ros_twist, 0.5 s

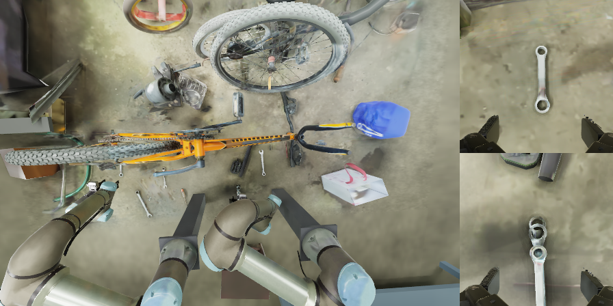R 34 0 114, -1 1 -100, -9 -100 -1, 88. L 215 883 100, 24 -3 -97, -12 -99 0, 88. Camera 517 76 1243, -13 -2 -99, -6 -100 3

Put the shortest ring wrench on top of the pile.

right_twist: {linear: {x: 0.178, y: -0.059, z: 0.126}, angular: {x: 0.00, y: 0.00, z: -0.19}}
right_gripper: {position: 0.087}
left_twist: {linear: {x: 0.000, y: 0.000, z: 0.000}, angular: {x: 0.00, y: 0.00, z: 0.00}}
left_gripper: {position: 0.088}
